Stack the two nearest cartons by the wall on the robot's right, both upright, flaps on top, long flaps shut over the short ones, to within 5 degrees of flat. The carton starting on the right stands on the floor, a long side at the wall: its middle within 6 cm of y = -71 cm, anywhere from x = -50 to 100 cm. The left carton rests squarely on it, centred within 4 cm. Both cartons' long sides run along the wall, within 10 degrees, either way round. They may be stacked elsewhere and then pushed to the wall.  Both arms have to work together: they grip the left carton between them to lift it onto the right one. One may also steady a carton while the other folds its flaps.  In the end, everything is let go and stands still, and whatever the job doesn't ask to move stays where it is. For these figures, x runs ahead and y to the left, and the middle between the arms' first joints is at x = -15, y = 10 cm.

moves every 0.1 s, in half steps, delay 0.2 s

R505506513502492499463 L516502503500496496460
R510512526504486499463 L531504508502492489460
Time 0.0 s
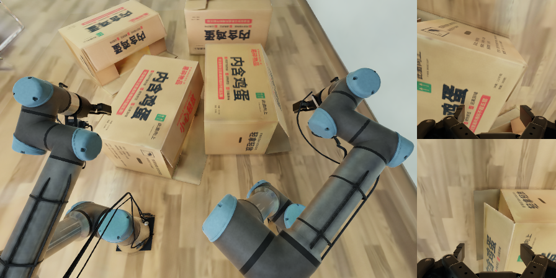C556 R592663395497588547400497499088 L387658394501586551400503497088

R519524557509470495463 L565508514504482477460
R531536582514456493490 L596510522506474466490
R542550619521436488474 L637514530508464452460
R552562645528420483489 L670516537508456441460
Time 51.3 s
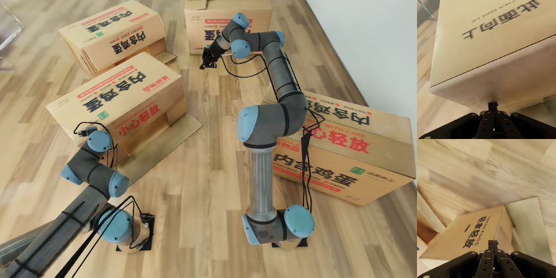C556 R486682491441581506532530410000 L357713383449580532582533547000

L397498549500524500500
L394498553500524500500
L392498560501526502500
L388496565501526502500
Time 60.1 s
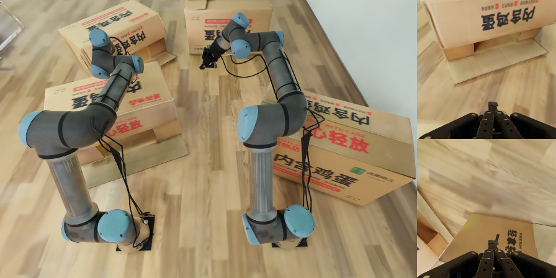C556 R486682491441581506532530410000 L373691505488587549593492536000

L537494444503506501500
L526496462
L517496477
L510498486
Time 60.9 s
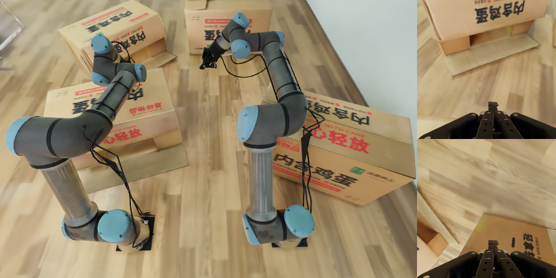C556 R486682491441581506532530410000 L379690496490586550594492533000

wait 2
R490508491499500496500 L499484503497502499500
R480516482498500494500 L496468506
R462536461495502493500 L477438502497504497500
R444554442494502496500 L455414500495506493500
R423558407491502486500 L414408475493512488500
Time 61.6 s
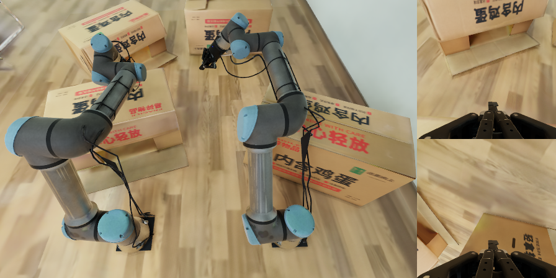C556 R485684490442582505532528410000 L379688496490587549594492532000

R405562378486502475500 L379406451490518480500
R398588376486502473500 L348418425491522476500
R396614383484502474500 L328426404491524471500
R407646411485502493500 L314438392493524471500
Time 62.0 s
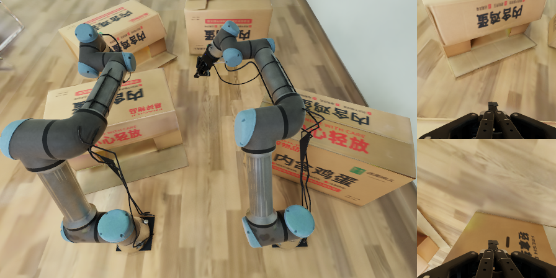C556 R475692479448585502533522408000 L369677492498589546595488527000

R417672437486500509500 L310448385496522472500
R427670455489500523500 L306458381497520474500
R434666465490500531500 L305466379499516475500
R439630469493500528500 L304476377500514477500
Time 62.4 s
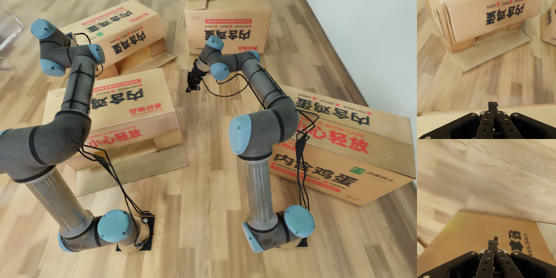C556 R465706470451587498533516407000 L350671481511590543596479519000

R443594472493500522500 L304486375498512477500
R458558479497500514500 L305496372499512479500
R471534485496500508500 L306506370499512479500
R483518489 L310520364498516477500
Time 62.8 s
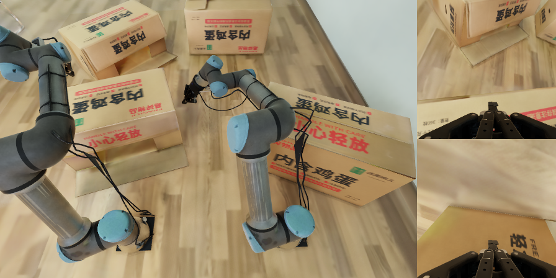C556 R457724466440580495531517406000 L324668464524588541594468513000

R492510495 L315530360498518477500
R496506495 L326552356497522474500
R497504497 L336570354496526472500
L357602357494530468500
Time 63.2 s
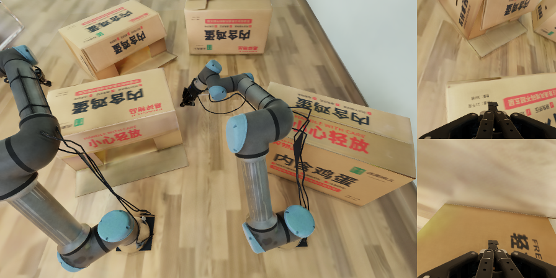C556 R455726465439579494530517406000 L301670448535586537591460507000

L376628363493534464500
L406658375492538460500
L435680388490540457500
L468696403489542455500
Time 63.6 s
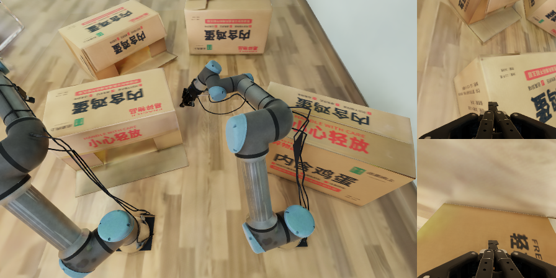C556 R455726464439579494531516406000 L285683431551581529585448496000

L494704415489544453500
L519690431490540457500
L537672445492536460500
L546632464493528469500
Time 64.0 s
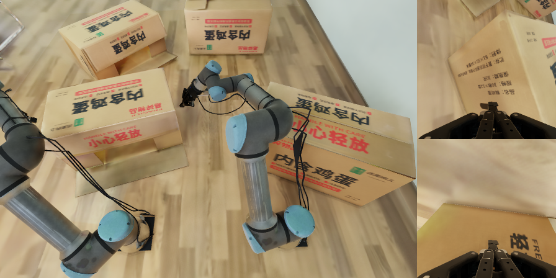C556 R455726464439579494531516406000 L282706420569571514573433485000

L551596477495520476500
L540562487496512484500
L528538494497508493500
L516522498
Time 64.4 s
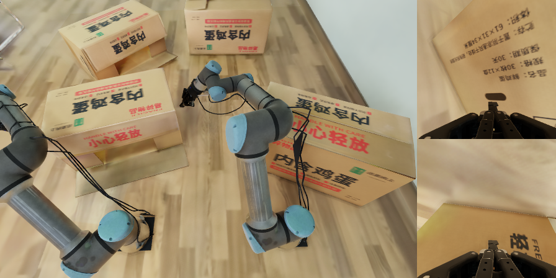C556 R455726464439579494531516406000 L287720416578562504562424479000

L506512500
L502508499
hold
hold
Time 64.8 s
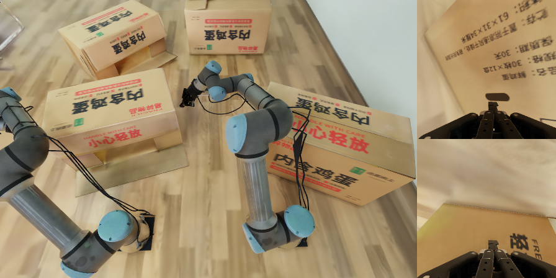C556 R455726464439579494531516406000 L289723415579561502560423479000

hold
hold
hold
hold
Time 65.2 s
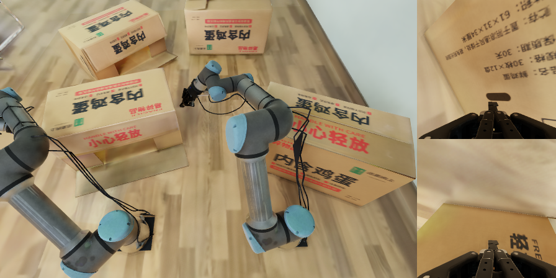C556 R455726464439579494531516406000 L289723415579561502560423479000

R490500495501498502500 L515498505499502498500
R477500489501496502500 L530498512499506496500
R467498487501494502500 L542498516499508496500
R460500483501494502500 L552498519499508496500
R462502484 L547498517499506496500
R467502487 L542498514
R475502490 L529498510
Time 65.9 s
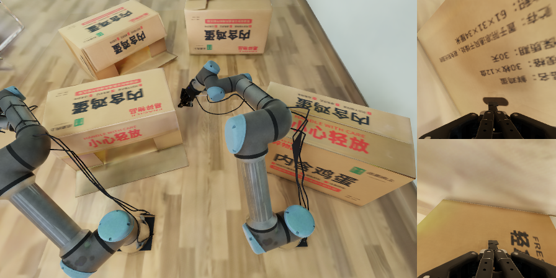C556 R451726463439579493532517407000 L294723417580560499558422478000

R480502492 L520498508
R485502495 L513498506
R488502496 L508498504
R490502497 L505498502
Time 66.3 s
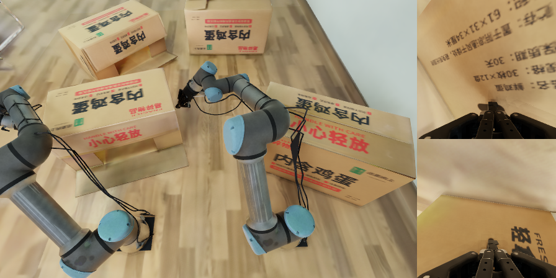C556 R449726462439579493533517407000 L297723418580559499558422477000

R492502496 L503498503
R492502496
R492502496
R492502496
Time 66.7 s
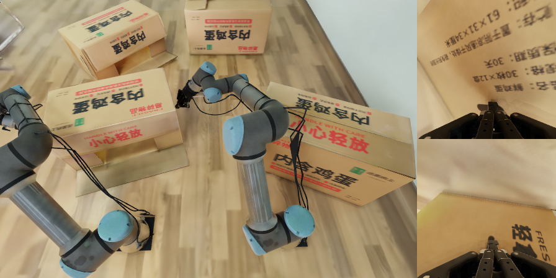C556 R448726462439579493533517407000 L298723419581559499557421477000

R492502496
R492502496
R490502497
R490502497
R492502496
R492502495
R492502495
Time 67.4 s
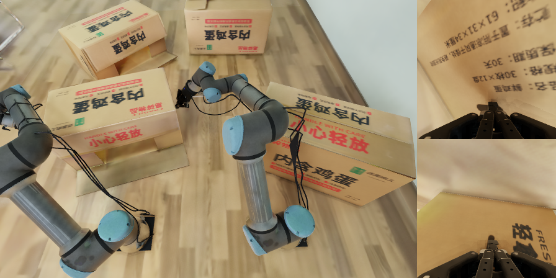C556 R447726462439579493533517407000 L298723419580560499558422477000

R493502494
R493502494
R493502494
R493502494
R493502494
R493502494
R493502494
R493502494
R493502494
R492502495 L502504499
R489502493 L504504499
R489502493 L506504500
R486502492 L506502500
R491494499 L515496499
R498488505500498504500 L522488500502500499500
R506474515498498507500 L534474500504498499500
R515462524500498511500 L546462502
R527448537499500513500 L562448505505496496500
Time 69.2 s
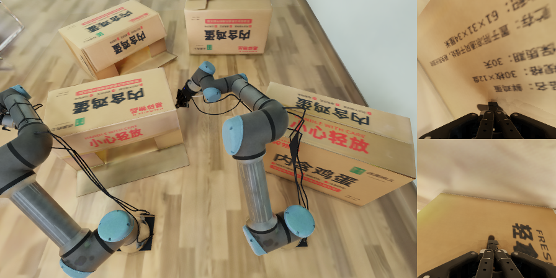C556 R448725463439579493533517407000 L298722418580560499558422477000

R533438543499502515500 L570438504505494496500
R536434544499502515500 L574436504505494496500
R536432544499502515500 L572436505505494496500
R529440536499502513500 L563444504503496497500
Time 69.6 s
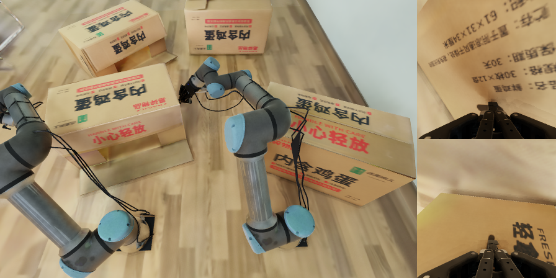C556 R452720468435576493531519407000 L305716418581559502558422477000

R524446530498502511500 L555452505
R513460518499500509500 L540466504
R505472509498500507500 L529478504
R496482501 L519488506
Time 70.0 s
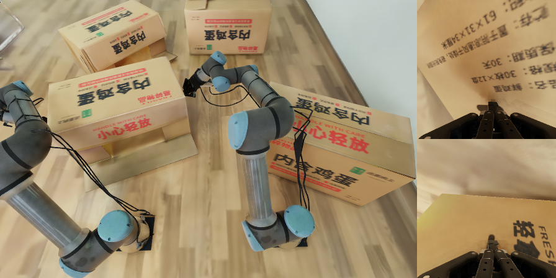C556 R457714473432573494529519406000 L311710418581558504557421477000

R492488496 L512492504
R490492495 L510496505
R489492493 L508496505
R489494493 L508498505
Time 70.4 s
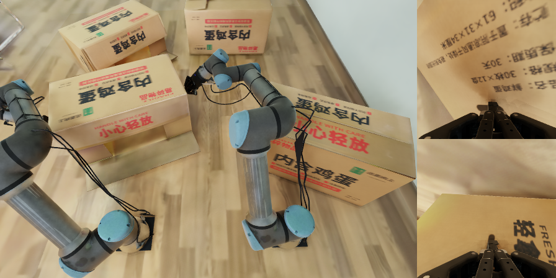C556 R458712474431572494528520406000 L313709418581558504557421477000

R489494493 L508498505
R489494493 L508498505
R489494493 L508498504
R488494492 L506498504
R488494492 L506498504
R488494492 L506498504
R488494492 L506498504
R488494492 L506498504
R493486498 L515490505502498499500
R500478504500500504500 L523482504
R509464514498500507500 L536468506501496497500
R519452523497502510500 L550456507501494497500
R531438531496504512500 L565442508501492497500
R540426538495506515500 L578430509501492497500
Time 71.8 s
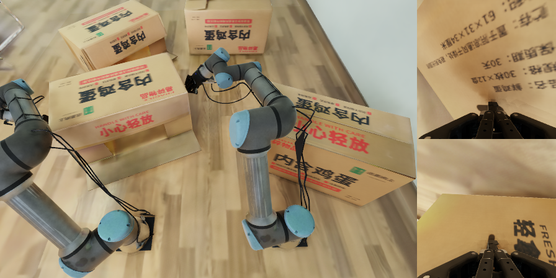C556 R459710476430571494528520406000 L315706418581558505557421477000

R548418544493506515500 L587418510501490497500
R554412546491508516500 L593412510500490496500
R558408547491508516500 L598408510500490496500
R559404544489510517500 L600406512499488496500
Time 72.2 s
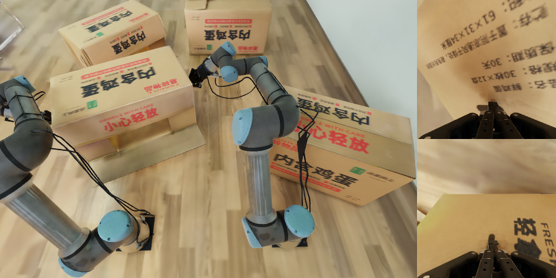C556 R466701481426567495524519405000 L323698419582557508558421479000

R561404543489512517500 L601404513499488496500
R562402541487512518500 L601404513497488497500
R563402538487512516500 L599402514496488495500
R565402536487514516500 L600402516496488495500
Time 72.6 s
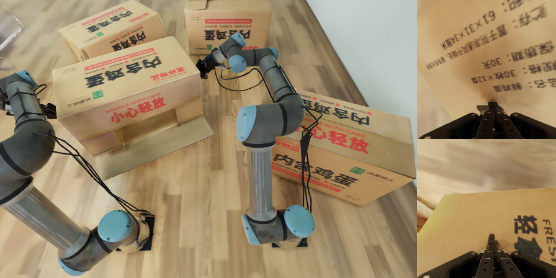C556 R474690487422562496518516403000 L334686420582556512558420483000

R567402530484514515500 L600402516494488496500
R570404527484514515500 L600402516493488494500
R571404525482516513500 L601404518492488495500
R572404522482516513500 L601404518492488495500
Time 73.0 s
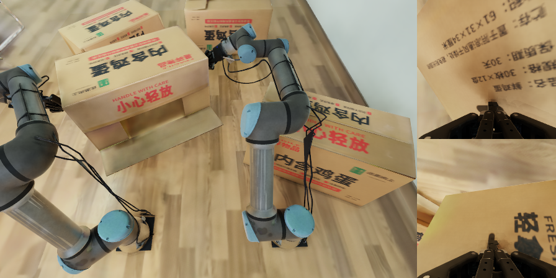C556 R483678492418558497511512401000 L345675421582556515557419488000

R575404519482518513500 L601404518492488495500
R578404515482518513500 L599404520492488495500
R581404510479520512500 L599404520489488493500
R582404508479520512500 L599404520489488493500
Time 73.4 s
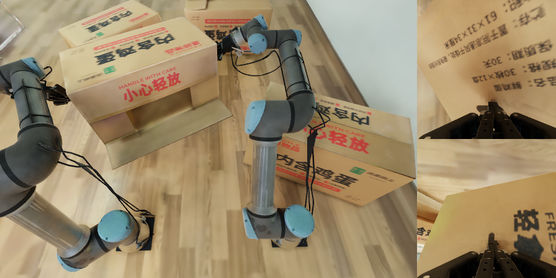C556 R493667495416554499504505400000 L356664423582555517556417494000

R584406503477522513500 L599406520487488494500
R585406500477522513500 L599406520487488494500
R588408495476524511500 L598406523487488494500
R590406490476524511500 L596408524485488495500
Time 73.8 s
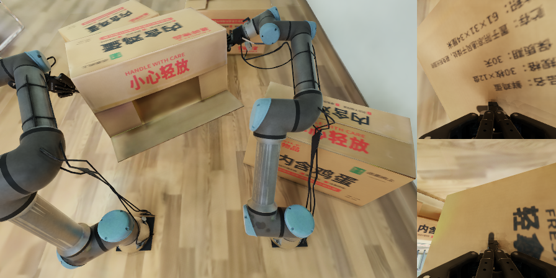C556 R505657497413550503495496400000 L367653425582554518554416502000

R592404483476526511500 L596410524485490493500
R593406480474526512500 L594412523485490493500
R592410476474526512500 L594416523485490493500
R590412473474526512500 L591418521485492493500
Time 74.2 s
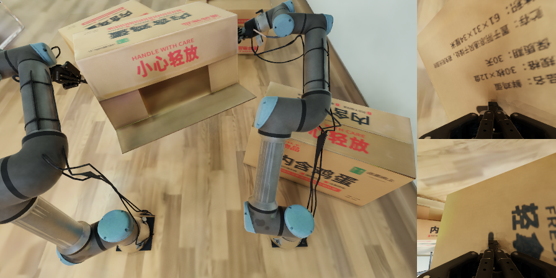C556 R517647496412546507484485402000 L378642427583553518552415510000

R581420472478524510500 L584426520485492495500
R575428472480522510500 L575434519485494495500
R559440476484518508500 L564446517488494496500
R547450478486514507500 L554454514490496495500
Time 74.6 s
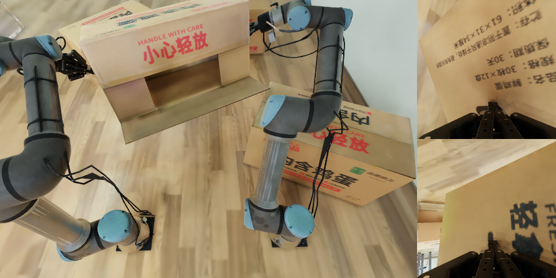C556 R528638494411544512475474407000 L388633429583553518550415518000

R530464482491510505500 L540468511494498496500
R514474486495506504500 L528478507
R503480490 L519486506
R496486491 L512492504
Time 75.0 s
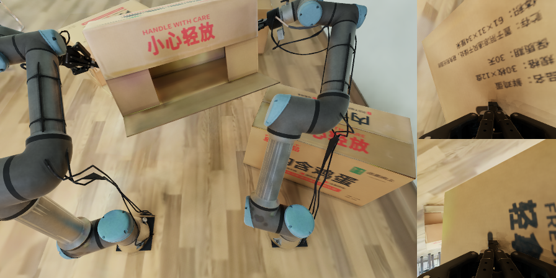C556 R535633492411542515470469410000 L393629431583553517549416523000

R493490492 L510494503
R491490493 L508494504
R489492493 L507496502
R489492493 L507496502
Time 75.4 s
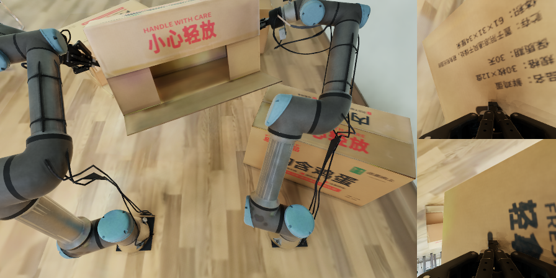C556 R536632491411542516469468410000 L394628431584552517548415523000

R489492493 L507496502
R489492493 L507496502
R489492493 L507496502
R490492495 L505496502
R488492496 L505496502
R488492496 L505496502
R488492496 L505496502
R497486493496500501500 L512492504
R505482490494504502500 L520486508497498499500
R522474483491508504500 L533476509495498498500
R535468480487512505500 L545468513492496496500
R553454471486516507500 L559458516490496495500
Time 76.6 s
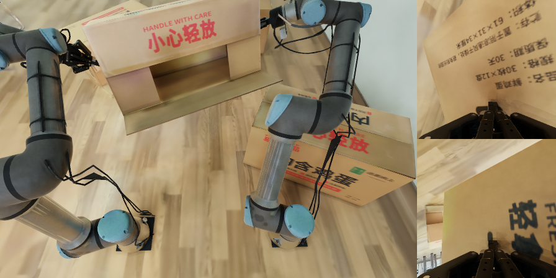C556 R537631491411542516468467411000 L394627431584552517548416524000

R566446465482520509500 L568450517488496496500
R574440459480522510500 L575446519485496495500
R581438455478524510500 L581444521483494496500
R585440453476524511500 L583446522483494494500
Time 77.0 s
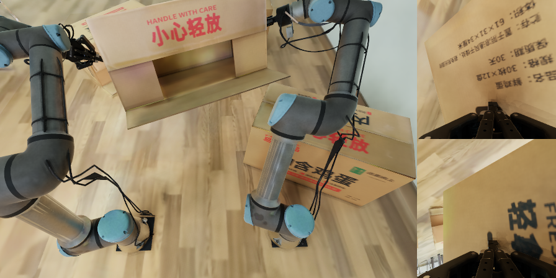C556 R544627488411541520463460416000 L400622432584552516547416529000

R588440450476526511500 L584446524483494494500
R587442448476526511500 L585448522483496494500
R589442446476526511500 L585450522483496494500
R588446444476526511500 L584452520481496494500
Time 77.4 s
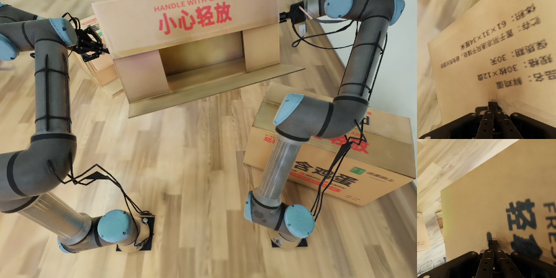C556 R556620483412540525456451425000 L410616435584552515544418536000

R587448442477526513500 L584454520482496496500
R588450439477526513500 L586456519482496496500
R588450439477526513500 L586458519482496496500
R588454437477526513500 L588462518482498496500
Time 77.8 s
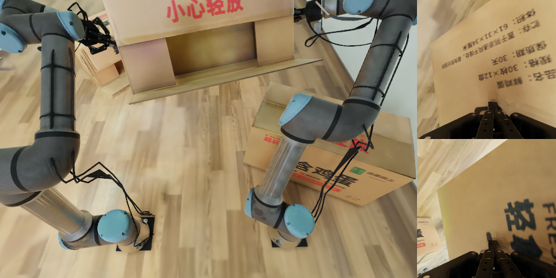C556 R568614477413538531451442435000 L419610437585551512542420543000

R587454435479526512500 L587464516482498496500
R588456433479526512500 L589466516482498496500
R587458431479526512500 L589468516482498496500
R587464429479526512500 L588470514484498497500
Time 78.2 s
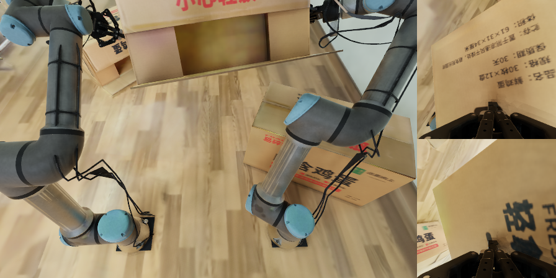C556 R580609470415537538447434447000 L428605439586551510540423550000

R586466427479526512500 L590472513484498497500
R585470425481524511500 L592476512484498497500
R585472425481524511500 L592478511484498497500
R585474423481524511500 L593480510482498498500
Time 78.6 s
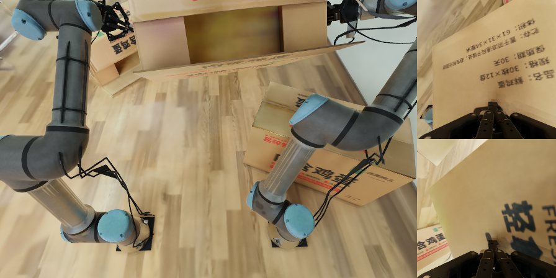C556 R591606462418537544446427459000 L438601440586551507539427556000

R584474422481524511500 L593482510482498498500
R583476420483524511500 L595484507482498498500
R583478420483524511500 L595488507484500497500
R582480418483524513500 L596490505485500499500
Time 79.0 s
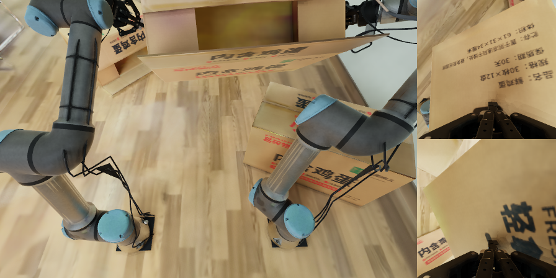C556 R603603453421536549446421470000 L448599441586550504537431562000

R581484419483526513500 L596492505485500499500
R580486417483526513500 L598494504485500499500
R580490417483526513500 L598496504483500500500
R577492416483524513500 L597498502483500500500
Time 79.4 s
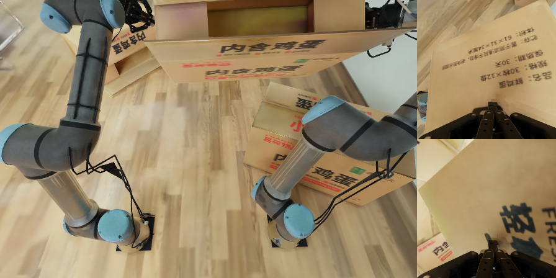C556 R614601444425536555447417482000 L459597441586550501537435567000

R577494416483524513500 L599500501483500500500
R569496421483522513500 L592502500485500499500
R563496427485520512500 L585504500487500499500
R550496439488516509500 L572504499489500500500
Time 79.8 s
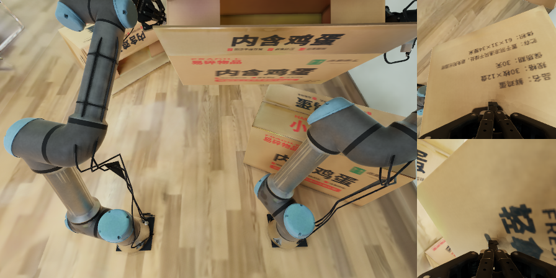C556 R625601434429536560450414493000 L470597442586550498536440571000

R539498449490514508500 L561504498491500499500
R523498464493508505500 L544504498494500500500
R511498477495506504500 L532502499
R501496487 L522502500
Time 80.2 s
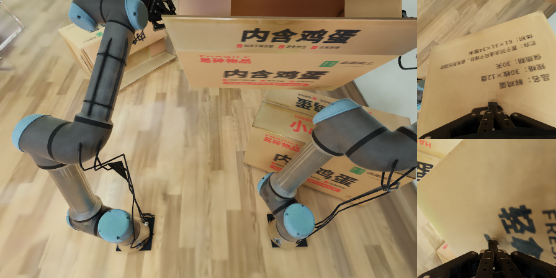C556 R632601427432537563453412500000 L477597442586550496536443574000

R495496491 L515502501
R492496495 L511502500
R490496495 L509502501
R489496498 L508502499
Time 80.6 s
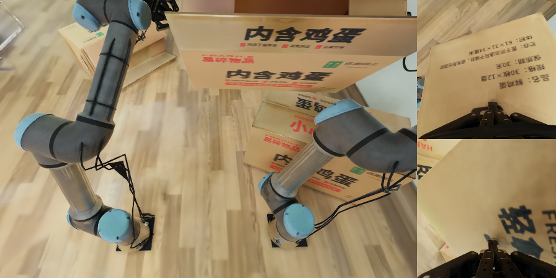C556 R633601426433537564453412502000 L479597442586550496536444575000

R489496498 L506502500
R489496498 L506502500
R489496498 L506502500
R489496498 L506502500
R489496498 L506502500
R489496498 L506502500
R489496498 L506502500
R489496498 L506502500
R496496491498500501500 L517502500
R504498482497504503500 L525502499497502499500
R518498468493508505500 L540504498494502500500
R529500457492512507500 L555506499491502499500
R543502443489516511500 L571508497487500500500
R553504431487518511500 L584510496485500501500
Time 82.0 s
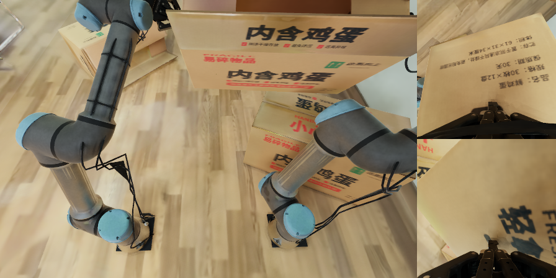C556 R635601423434537565455411505000 L481598441586550495536445576000

R561506424486522514500 L594512495484500502500
R567508417484524515500 L602514494484500502500
R570510414483526517500 L606516492482500503500
R570510412483526517500 L610518491481500501500
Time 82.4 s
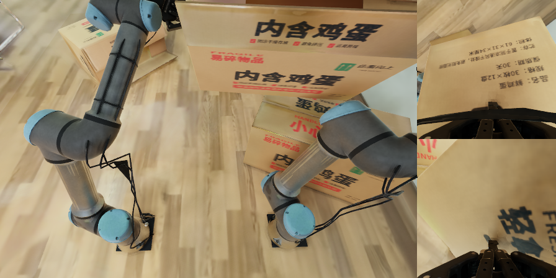C556 R643602415438537569460409513000 L490599441586551492536450579000

R571512411483526517500 L610520491481500501500
R569514410484528519500 L612522490482500503500
R569516410482528520500 L614524490480500503500
R569518410482528522500 L614526490480500503500
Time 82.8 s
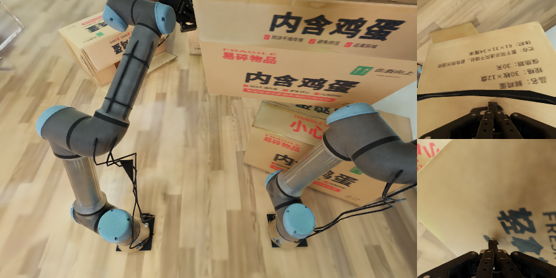C556 R653604405443538573468408523000 L502601440586550489536457583000

R570520412482528522500 L615528489478500504500
R570522412482530522500 L617530488478500504500
R568524413482530522500 L617532486478500504500
R568526413483530523500 L618534486478500504500
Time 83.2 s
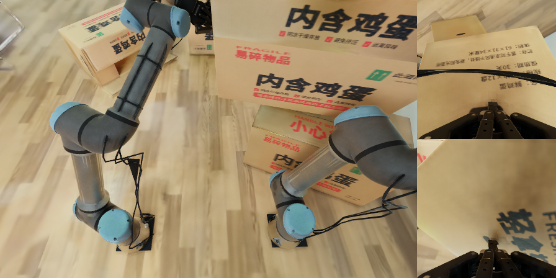C556 R663606394449539577479408533000 L515603440585551485536465586000

R568530413483532523500 L618538486479502506500
R566532413483532523500 L620540485479502506500
R566538413484532525500 L620544483479502506500
R565542416484532525500 L617550482478502508500
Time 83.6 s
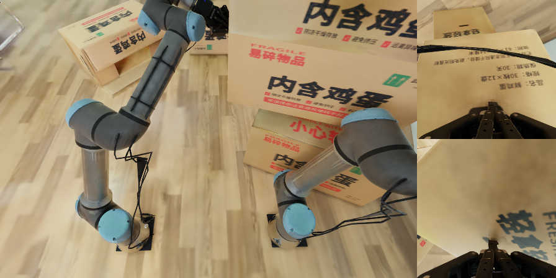C556 R672610384456540580493409541000 L527607439584551481537474589000

R562548419486532525500 L615556483479502508500
R559552423486532525500 L613562481479502508500
R551554430487530522500 L601564484481502507500
R543556439488528519500 L592564483483502506500
